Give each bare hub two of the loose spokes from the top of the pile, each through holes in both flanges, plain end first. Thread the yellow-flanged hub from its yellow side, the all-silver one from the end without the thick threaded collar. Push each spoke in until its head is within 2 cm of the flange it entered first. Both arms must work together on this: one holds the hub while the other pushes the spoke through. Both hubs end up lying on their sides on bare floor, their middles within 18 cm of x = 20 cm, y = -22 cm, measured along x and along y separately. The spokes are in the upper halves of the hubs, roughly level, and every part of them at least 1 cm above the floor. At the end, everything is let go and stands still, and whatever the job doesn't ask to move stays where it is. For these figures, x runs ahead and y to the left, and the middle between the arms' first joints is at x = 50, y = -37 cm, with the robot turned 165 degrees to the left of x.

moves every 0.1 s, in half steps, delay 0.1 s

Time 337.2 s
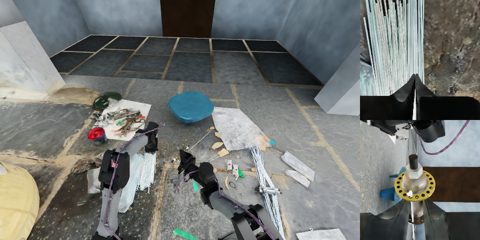C545 R495664353426505567498400505017 L450711381499594533600499506000

L487512490496496501500
L487510493496496501500
L489508494
L489508494
L489508494
L489508494
L489508494
L489508494
L489508494
L489508494
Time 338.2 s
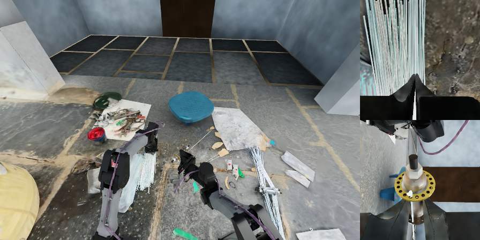C545 R495664353426505567498400505017 L450712381498595533600500507000

L492508494
L496506496
L499504496
L499504496
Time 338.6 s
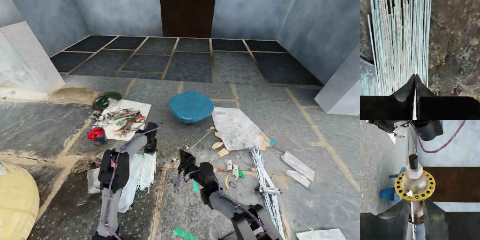C545 R495664353426505567498400505017 L449712381497595532600500508000

L500504497
L500502497
L500504497
hold
hold
L500502497500500500514
L500502497500500500513
L500502497500500500510
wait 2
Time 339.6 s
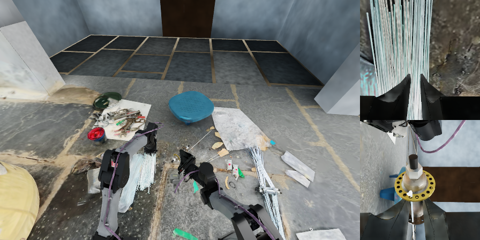C545 R495664353426505567498400505017 L449713380497595531600500508013

hold
L501502501
L500508503
L500512500
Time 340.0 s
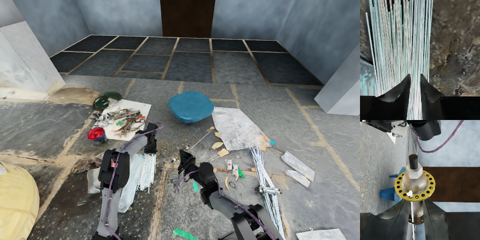C545 R495664353426505567498400505017 L449714380497595531600500508013

L500514500
L499512499
L500512500
L499516501
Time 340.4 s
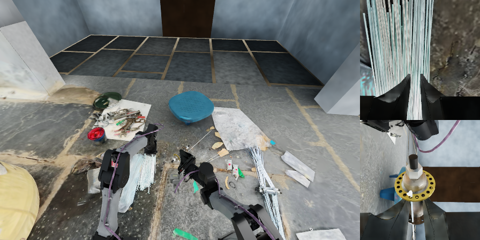C545 R495664353426505567498400505017 L449715380497595532600500508013

L499516499
L497514497
L499514496
L497514494
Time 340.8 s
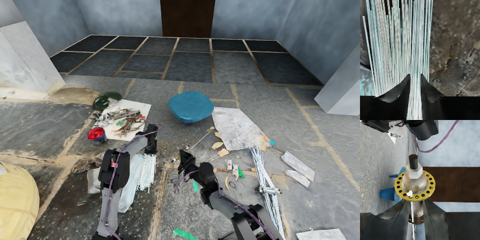C545 R495664353426505567498400505017 L449716381498594533600500508013

L497514494
L497514494
L497514494
L497514494
L497514494
L497514494496500501487
L497514494496500501487
L503512494
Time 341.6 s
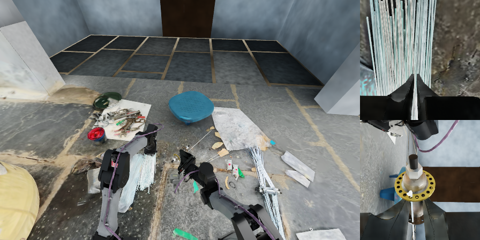C545 R495664353426505567498400505017 L448716381496594533600501509002

L506514492
L507514493
L506514492
L504474493
L506436492
L508432500
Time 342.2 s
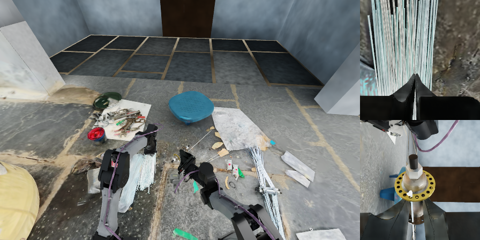C545 R495664353426505567498400505017 L447715379495595529600502509000

L514430528513502493500
L515448530513502493500
L513464521511502494500
L514468523511502494500
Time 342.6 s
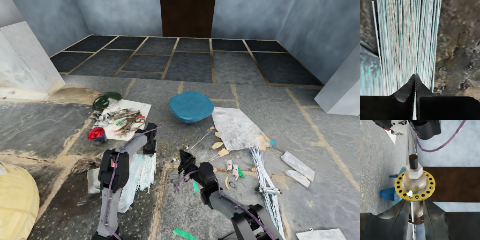C545 R495664353426505567498400505017 L447713377494596526600503509000

L513476521511502494500
L513480518509502494500
L511480514507502496500
L510480510506502494500
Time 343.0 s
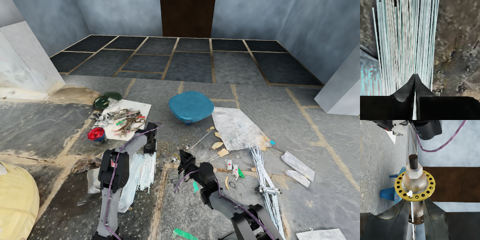C545 R495664353426505567498400505017 L447712379495596529600502509000

L510480510506502494500
L510482510504502496500
L510482507504502496500
L510480507504502496500
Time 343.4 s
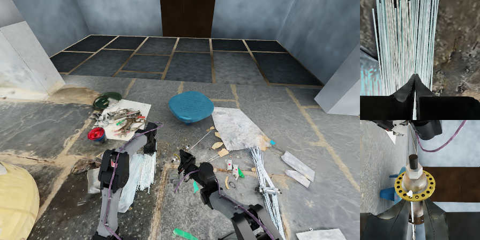C545 R495664353426505567498400505017 L447712379495596529600502509000

L510482507504502496500
L510482507504502496500
L510482507504502496500
L510482507504502496500
L510482507504502496500
L510482507504502496500
L508482509504502496500
L507482507
L506482509
L506482509
L503482508
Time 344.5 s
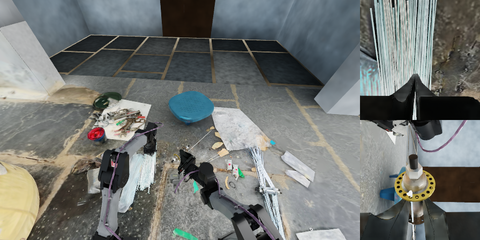C545 R495664353426505567498400505017 L448712379496596529600501509000

L503482508
L503482508
L503482508
L503482508
L503482508
L503482508
L503484508
L503486506
L501488504
L501490501
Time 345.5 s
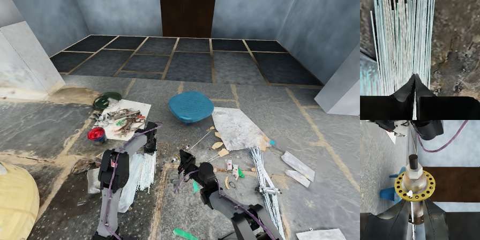C545 R495664353426505567498400505017 L448712380497595530600501509000

L501490501
L501496501503500500514
L501502501503500500512
L501508501501500499509
L499516496
L499522493
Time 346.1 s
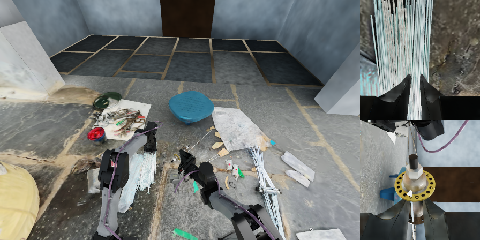C545 R495664353426505567498400505017 L449711381497595532600500509013

L497530489
L494530483494500503500
L493538479492500503500
L493540479492498503500
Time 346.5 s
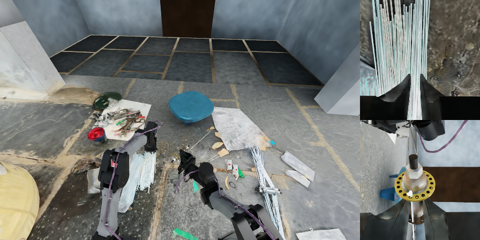C545 R495664353426505567498400505017 L449711383498594534600499509012

L493538479492500503500
L494536477490500501500
L494534477490500501500
L493534479490500501500
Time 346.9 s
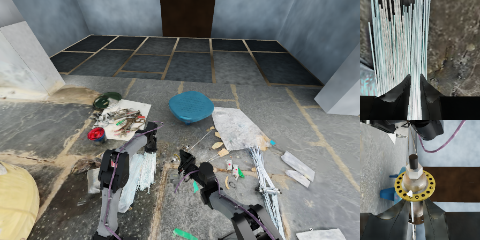C545 R495664353426505567498400505017 L449712383498594535600498509012

L493534479492498503500
L492534477492498503500
L492532477490500504500
L492530477490500501500
L493530479490500501500
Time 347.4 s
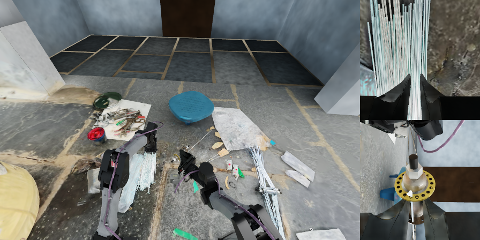C545 R495664353426505567498400505017 L449713383498594535600498509012

L493528479492500503500
L493530479492498503500
L493530479492498503500
L493530479492500503500
L493530479490500501500
L493530479490500501500
L493528479492500503500
L493528479492498503500
L493530479492498503500
L493528479492500503500
L493530479490500501500
L493530479490500501500
L493528479492500503500
L493530479492498503500
L493530479492498503500
L493528479492500503500
L493530479490500501500
L493526476490500501500
L493522476492500503500
L492520475492498503500
L493516473492498503500
L494512472492500503500
L494508472492500503500
L494508472492500503500
L496508476493500501500
L496508479
L496508479
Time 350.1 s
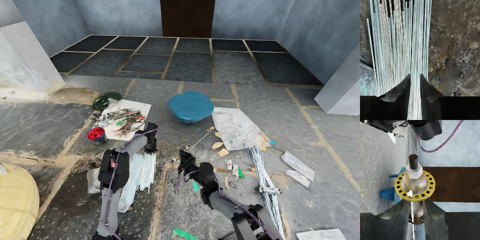C545 R495664353426505567498400505017 L449713382498594533600499509012

L496508479
L496508479
L496508479
L496508479
L497506483
L499502490
L500500494
